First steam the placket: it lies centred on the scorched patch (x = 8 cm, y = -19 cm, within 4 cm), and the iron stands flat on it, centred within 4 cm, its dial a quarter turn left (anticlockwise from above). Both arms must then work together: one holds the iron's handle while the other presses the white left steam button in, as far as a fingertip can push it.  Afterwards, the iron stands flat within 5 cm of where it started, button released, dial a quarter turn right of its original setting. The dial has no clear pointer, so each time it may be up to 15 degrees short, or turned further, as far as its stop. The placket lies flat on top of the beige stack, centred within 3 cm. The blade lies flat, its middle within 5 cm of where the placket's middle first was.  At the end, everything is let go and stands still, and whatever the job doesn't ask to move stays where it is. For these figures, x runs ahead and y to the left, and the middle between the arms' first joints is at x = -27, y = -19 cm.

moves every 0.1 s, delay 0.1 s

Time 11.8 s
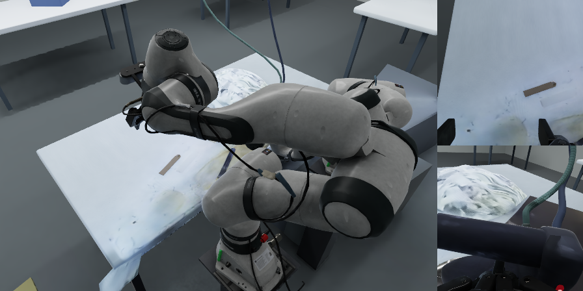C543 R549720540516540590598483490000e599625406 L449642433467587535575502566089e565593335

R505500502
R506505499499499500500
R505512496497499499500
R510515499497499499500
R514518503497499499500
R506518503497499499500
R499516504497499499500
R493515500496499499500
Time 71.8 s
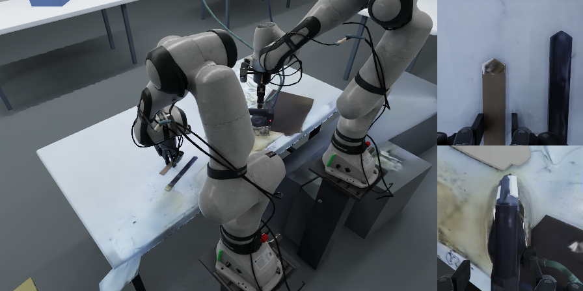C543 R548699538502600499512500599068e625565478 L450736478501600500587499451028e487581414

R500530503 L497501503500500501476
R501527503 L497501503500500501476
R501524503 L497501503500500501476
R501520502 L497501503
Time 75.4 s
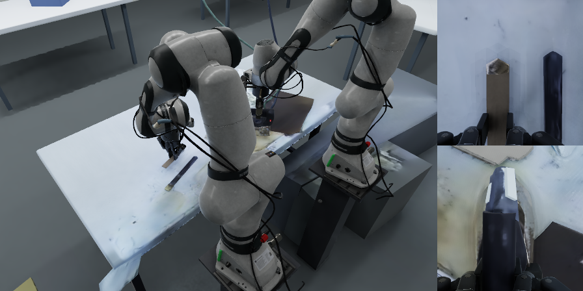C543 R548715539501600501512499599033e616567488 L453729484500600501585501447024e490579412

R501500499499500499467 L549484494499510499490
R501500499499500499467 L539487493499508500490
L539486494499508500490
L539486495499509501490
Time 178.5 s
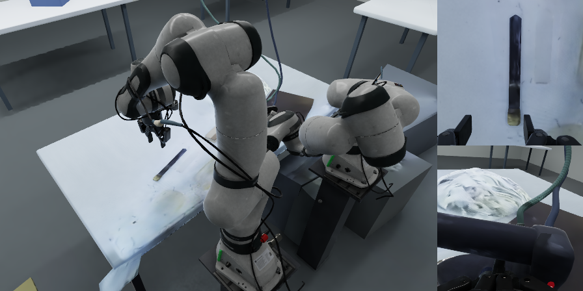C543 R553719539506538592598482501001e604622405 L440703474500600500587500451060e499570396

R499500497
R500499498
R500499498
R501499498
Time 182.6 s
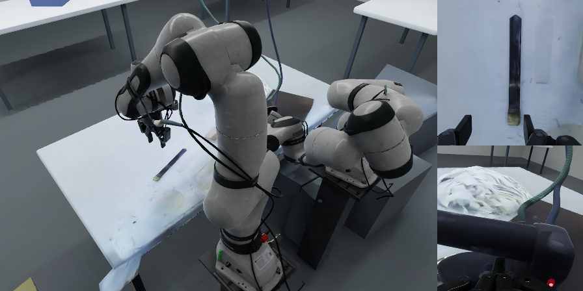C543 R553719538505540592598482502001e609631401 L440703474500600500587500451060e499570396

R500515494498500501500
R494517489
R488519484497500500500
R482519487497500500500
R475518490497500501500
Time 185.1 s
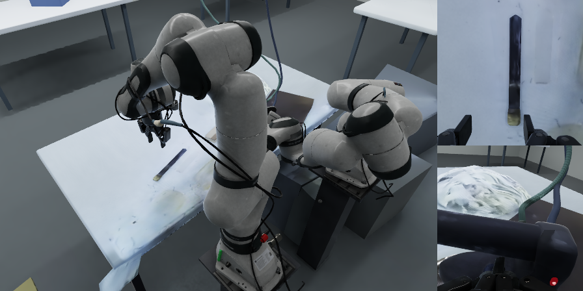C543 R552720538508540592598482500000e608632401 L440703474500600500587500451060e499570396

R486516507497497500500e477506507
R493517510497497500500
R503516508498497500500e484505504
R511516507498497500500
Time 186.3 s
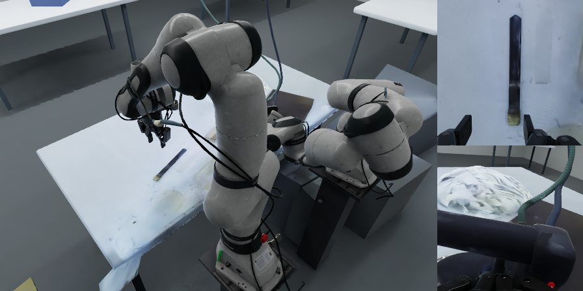C543 R554720539505540592598482503000e609632401 L440703474500600500587500451060e499570396

R481514486497502501500
R475514490497501501500
R475516497497500501500
R476514503497499501500
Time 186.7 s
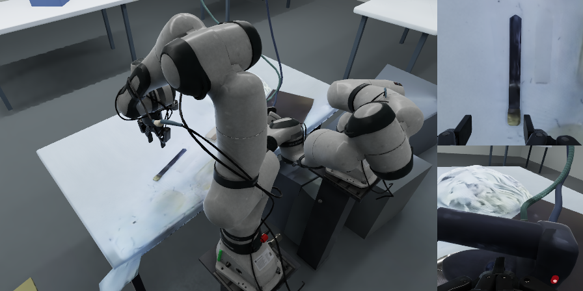C543 R552720538507540591598482501000e609632401 L440703474500600500587500451060e499570396

R484513507
R492513510
R503513509
R511513508e492505502
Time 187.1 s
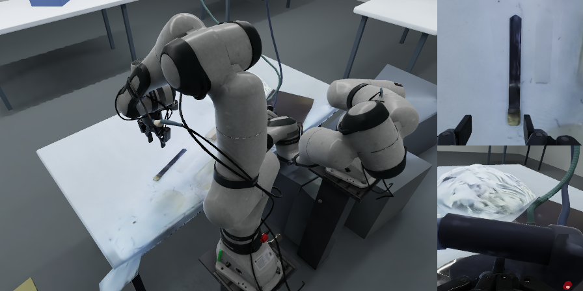C543 R549720539507541591599483500000e606632402 L440703474500600500587500451060e499570396

R519513505
R526513502e504501498
R529514497
R531514490
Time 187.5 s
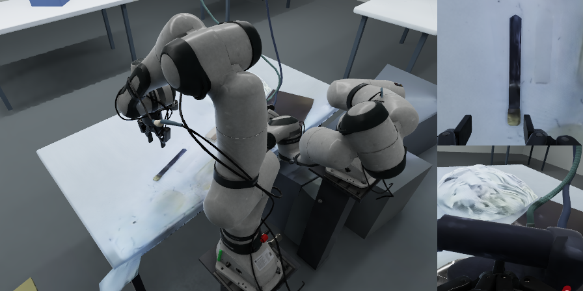C543 R551720540504541591599484502000e606632402 L440703474500600500587500451060e499570396

R524516484
R517515479
R506515478
R498515477e510496498
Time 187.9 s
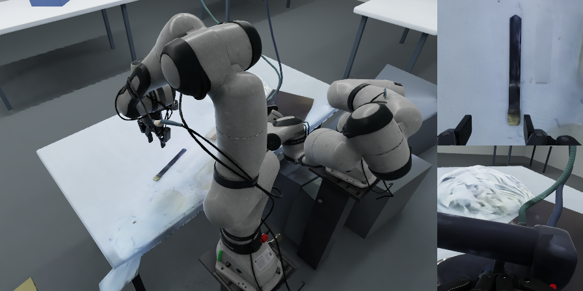C543 R553720540504540591599483503001e609632401 L440703474500600500587500451060e499570396

R489516479
R481513482
R476513488
R473514494
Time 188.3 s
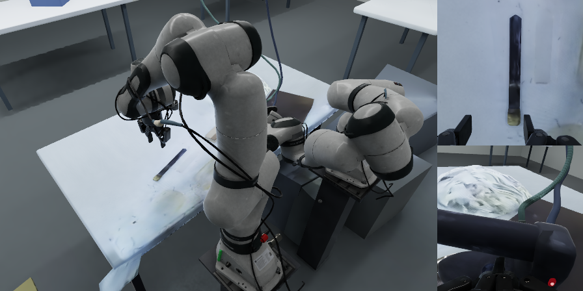C543 R553720538506540591598483501000e609632401 L440703474500600500587500451060e499570396

R477515501
R482515506e476509506
R489516509
R498517511
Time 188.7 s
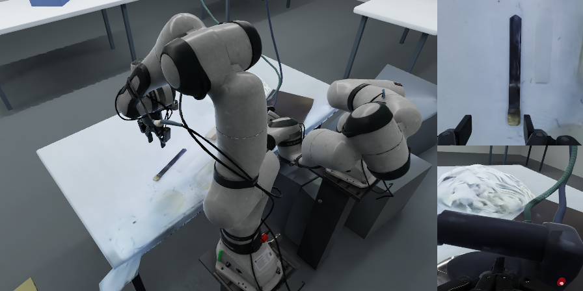C543 R550720539507541591599483500000e608632401 L440703474500600500587500451060e499570396

R508516508e488506503
R517517506
R523518501e500503499
R527519498
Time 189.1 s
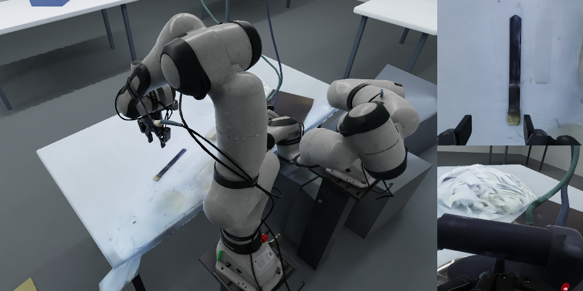C543 R550720540506541591599483501000e606632402 L440703474500600500587500451060e499570396

R527516496
R526517490e512499497
R527518487
R525518485
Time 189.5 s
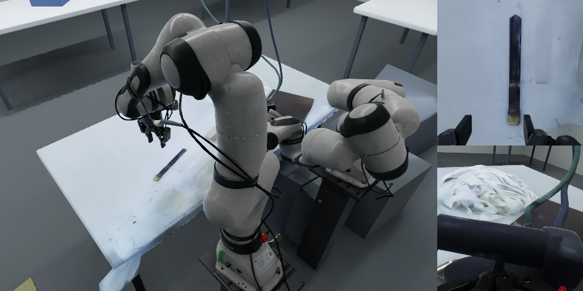C543 R551720540504541591599484503001e607633401 L440703474500600500587500451060e499570396

R520516484
R515515483498502498500
R511514483498502499500
R507513482498502499500
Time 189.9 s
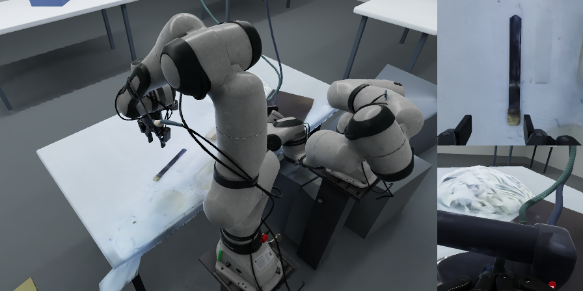C543 R553720539504540592598483504001e610633400 L440703474500600500587500451060e499570396

R505514482498502499500
R505514483498502500500
R505513485497502500500
R504513485497502500500
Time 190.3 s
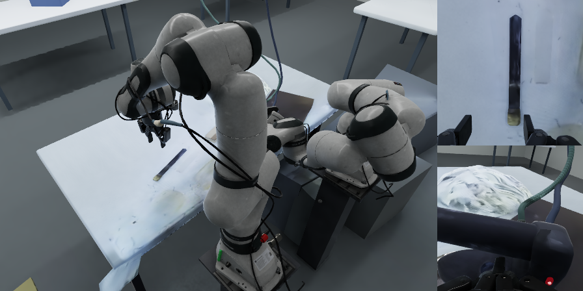C543 R554720538504540592598482503000e611633400 L440703474500600500587500451060e499570396

R504513486497502500500
R500500500500500500500
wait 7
R501506497499501500500
R502513493498502500500
R494516489497502500500
R486519486497502500500
R480519489497502500500
R474518492497501500500
R473517497497500500500
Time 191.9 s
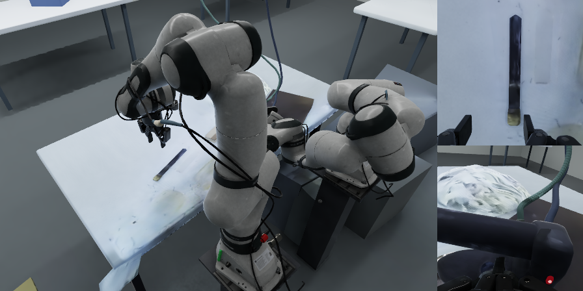C543 R553720538507540591598482501000e610633400 L440703474500600500587500451060e499570396

R474517502497499500500
R482517506497498500500
R490519508498498499500e477510506
R498520509498498499500
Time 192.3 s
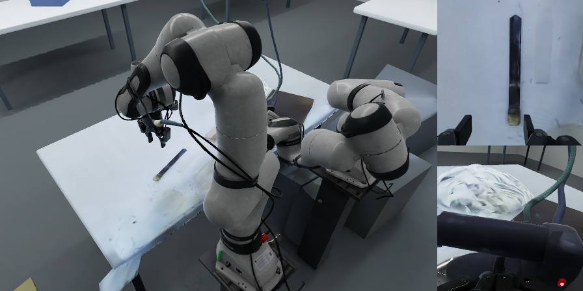C543 R550720539507541591599483500000e607633401 L440703474500600500587500451060e499570396

R508519508
R515516504498498499500e495505501
R522516502499498499500
R526513496
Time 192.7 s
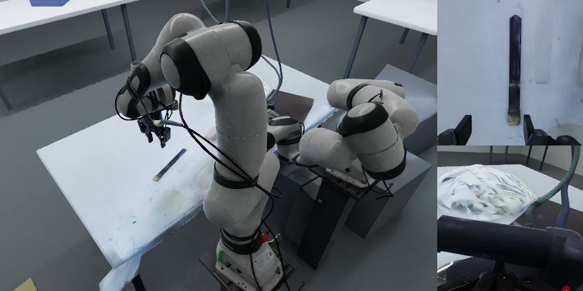C543 R551720541505541591599484502000e606633402 L440703474500600500587500451060e499570396

R529511490
R526510485
R521511480
R510512478e519493496
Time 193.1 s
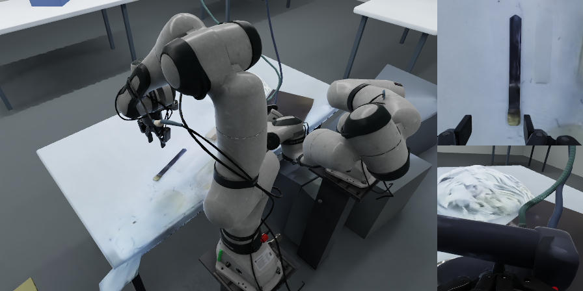C543 R553720540504541591599483503000e608633401 L440703474500600500587500451060e499570396

R504513476
R495512478
R487513481
R481512487
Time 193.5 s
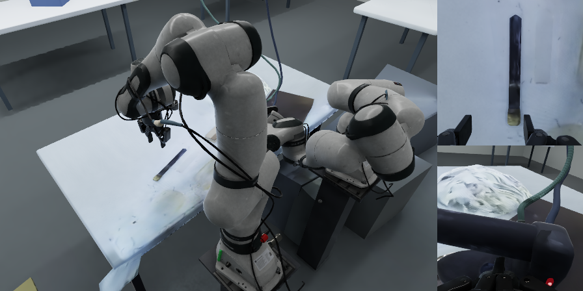C543 R553720538506540591598482502000e610633400 L440703474500600500587500451060e499570396

R475511491
R476510498
R478509504
R486508508
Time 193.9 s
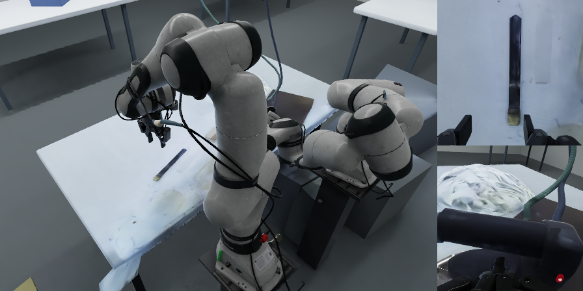C543 R550720538507541591599483500000e609632401 L440703474500600500587500451060e499570396

R493510511
R503510511e488508503
R511511512
R519510508499498498500e497506500
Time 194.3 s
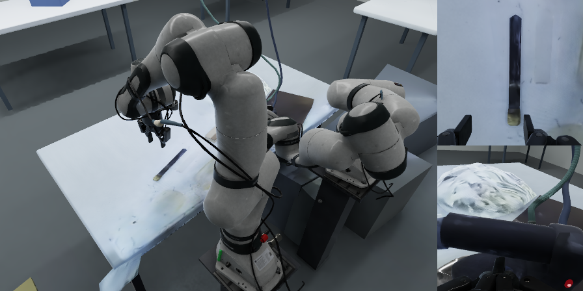C543 R549720539507542590599484500000e606632402 L440703474500600500587500451060e499570396

R526511507500498498500
R530512501e509503497
R534513497
R531511490
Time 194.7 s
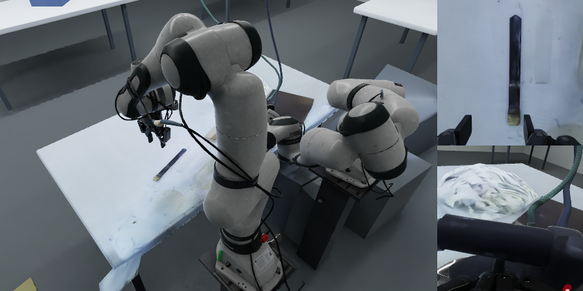C543 R550720540505542591599484502000e606632402 L440703474500600500587500451060e499570396

R525513484
R515510481
R507509479e520496495
R499510479
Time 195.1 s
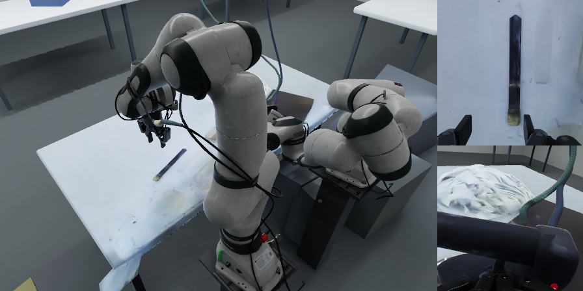C543 R553720539505541591598482503001e609633401 L440703474500600500587500451060e499570396

R490511481
R483513487
R477513493
R476511498
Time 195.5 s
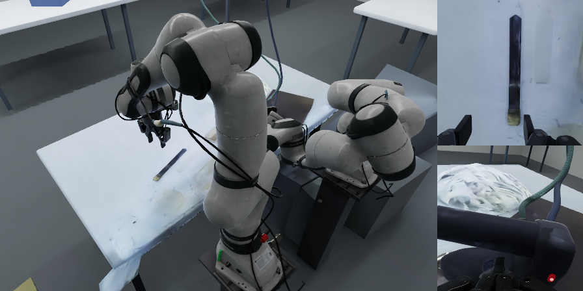C543 R552720537507541591598482501000e610632400 L440703474500600500587500451060e499570396

R476510504
R482510508e479512504
R486511512
R496511513
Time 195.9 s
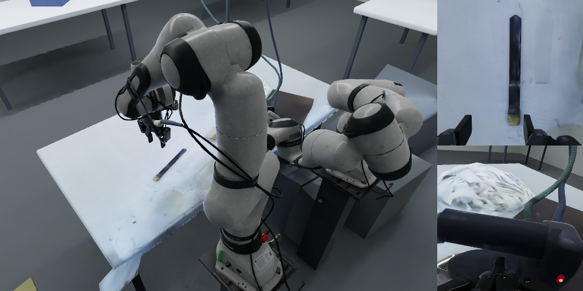C543 R550720538507542591598482500000e608632401 L440703474500600500587500451060e499570396

R506513512
R515515506
R523515502
R528514497e512505495
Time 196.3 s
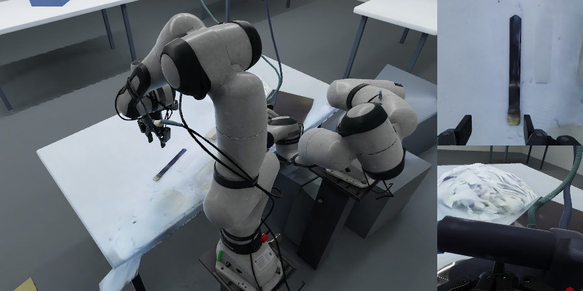C543 R550720540506542591599483501000e606633402 L440703474500600500587500451060e499570396

R532514493
R532513492
R528514488
R523514485
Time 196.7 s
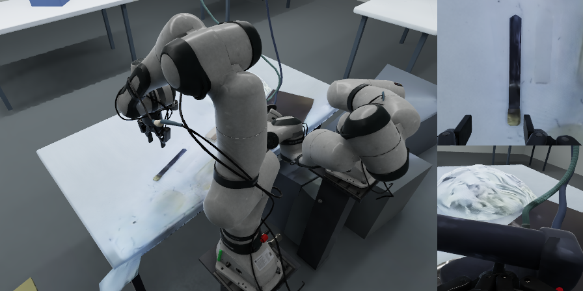C543 R552720540504541591599483503001e608634401 L440703474500600500587500451060e499570396

R521516483e520499495
R518516482
R515516481
R509516481
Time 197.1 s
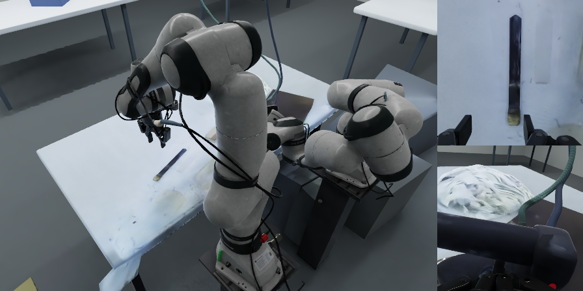C543 R553720539504541591598483503001e610634400 L440703474500600500587500451060e499570396

R506517481498502499500e513502497
R506518481498502499500
R505518482
R505517484
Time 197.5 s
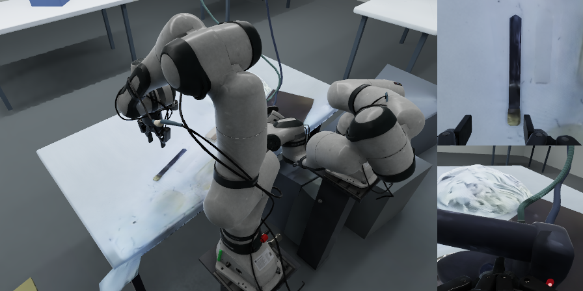C543 R554720538505540591598483503000e611634400 L440703474500600500587500451060e499570396

R505516485
R505516485
R500500500500500500500
hold
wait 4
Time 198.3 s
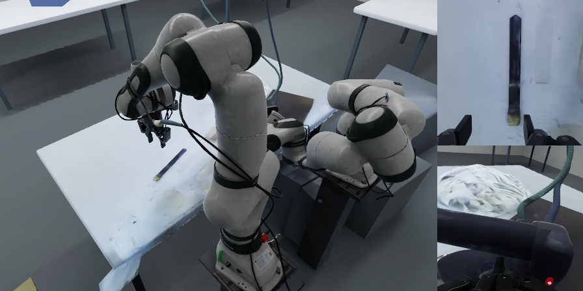C543 R554720538505541591598483503000e612634400 L440703474500600500587500451060e499570396

hold
hold
hold
R500498498502500500500
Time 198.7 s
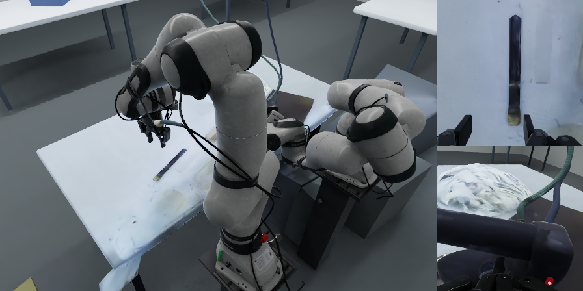C543 R554720538505541591598483503000e612634400 L440703474500600500587500451060e499570396

R499496496504500500500
R498494489504500500500
R496493483503500500500
R493490473
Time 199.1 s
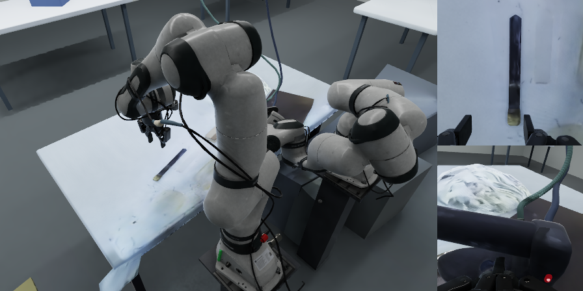C543 R554720537505540591598481503000e614635399 L440703474500600500587500451060e499570396

R491487465
R492487472502500503500
R493483474502500503500
R496481478501501503500
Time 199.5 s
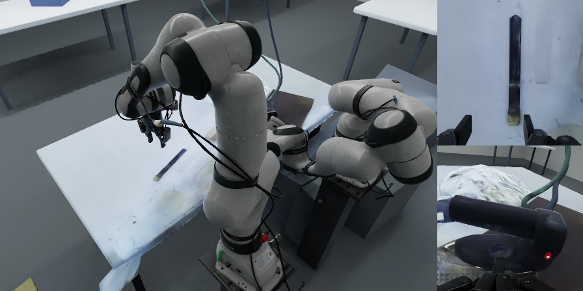C543 R552718527504539592598480504000e624634398 L440703474500600500587500451060e499570396

R496480480501502502500
R497484485
R496480481
R496474477
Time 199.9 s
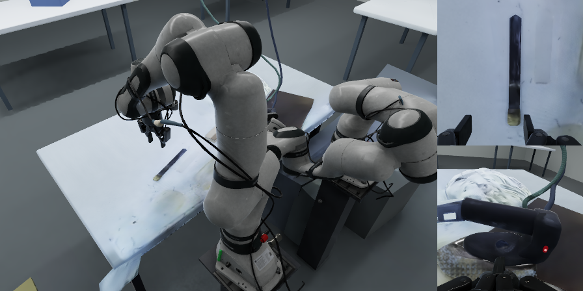C543 R551715522504539592598482503000e631633398 L440703474500600500587500451060e499570396

R496476481
R498481487
R501488495
R502490500
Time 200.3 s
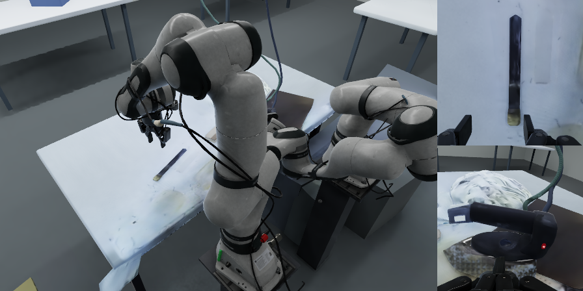C543 R549712516504539592598483503000e636632398 L440703474500600500587500451060e499570396

R502490502
R502490502
R502492501
R502496500
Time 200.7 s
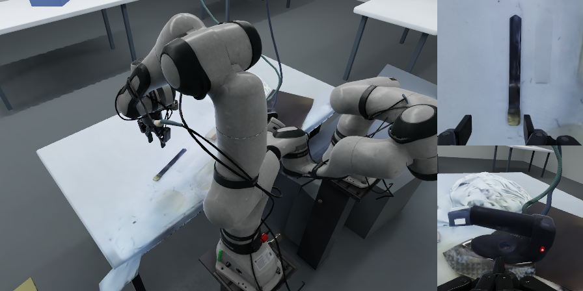C543 R549710517504538592598482503000e636631398 L440703474500600500587500451060e499570396

R503499500
R503500500
hold
hold
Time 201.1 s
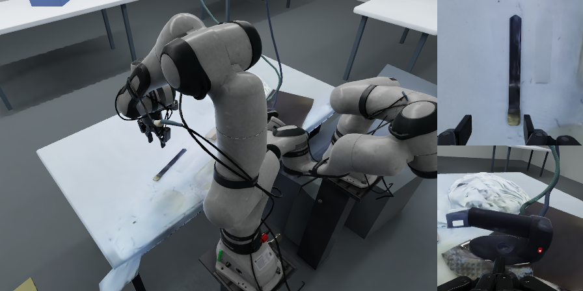C543 R550709517505538592598482502000e636629399 L440703474500600500587500451060e499570396

hold
hold
hold
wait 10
R498500501500500501540
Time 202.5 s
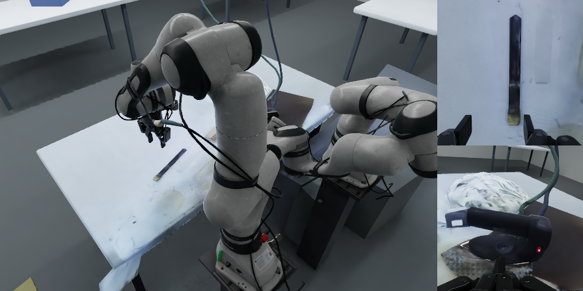C543 R550709516505538592598482502000e636629399 L440703474500600500587500451060e499570396

R498500501500500501540
R498500501500500500540
R498500501500500500540
R498500501500500500540
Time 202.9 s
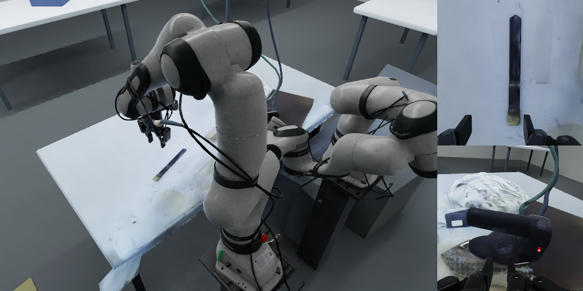C543 R550709517505538592598482502025e636629399 L440703474500600500587500451060e499570396

R499500501500500500540
R499500501500500500532
R499501500500500500524
R499501500500500500515
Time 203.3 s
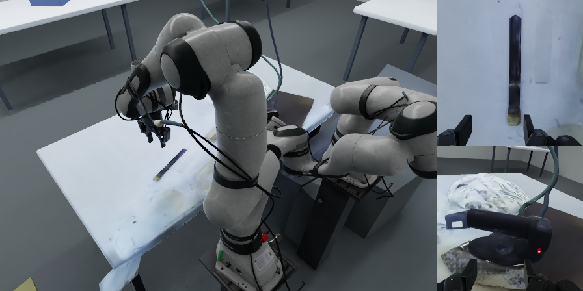C543 R550709517505538592598482502064e636629399 L440703474500600500587500451060e499570396

R499501500500500500506
hold
hold
hold
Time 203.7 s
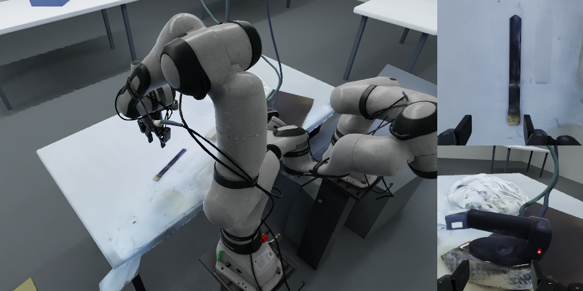C543 R550709517505538592598483502070e636629399 L440703474500600500587500451060e499570396

hold
hold
hold
hold
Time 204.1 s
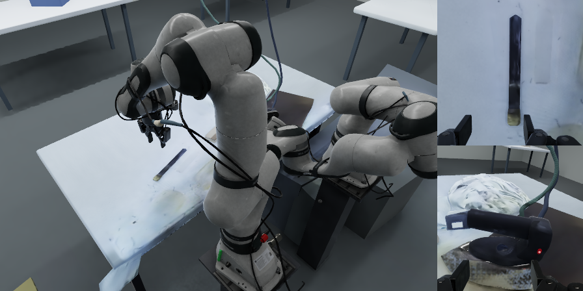C543 R550709517505538592598483502070e636629399 L440703474500600500587500451060e499570396

hold
hold
hold
hold
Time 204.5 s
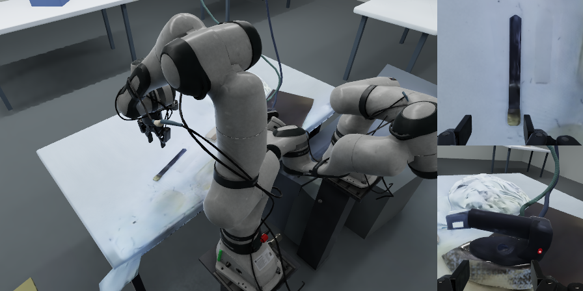C543 R550709517505538592598482502070e636629399 L440703474500600500587500451060e499570396

hold
hold
hold
hold
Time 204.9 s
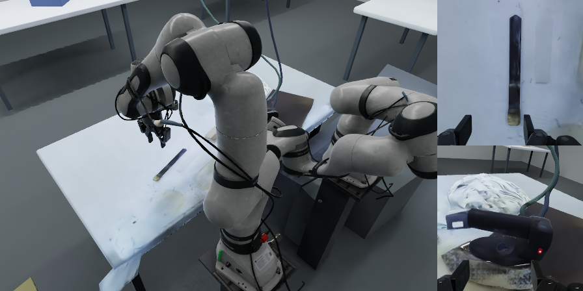C543 R550709517505538592598482502070e636629399 L440703474500600500587500451060e499570396

done
